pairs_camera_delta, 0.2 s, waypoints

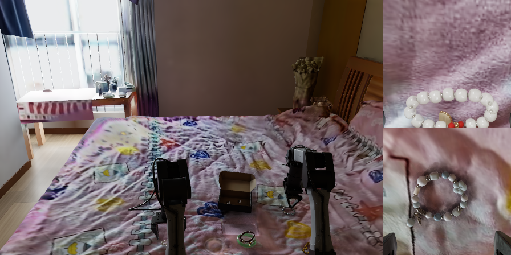R 447 332 1378, -3 91 42, -12 41 -90, 74. L -89 429 1208, 0 95 32, 100 -3 6, 89. Camera 897, 0 -93 -36

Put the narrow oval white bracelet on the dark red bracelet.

R: position x=-1 y=+0 z=+0 rotation rx=-0.3 ry=-0.2 rz=-0.1 grip=-1 | L: position x=+2 y=+19 z=-4 rotation rx=-2.9 ry=+0.3 rz=-1.0 grip=+1
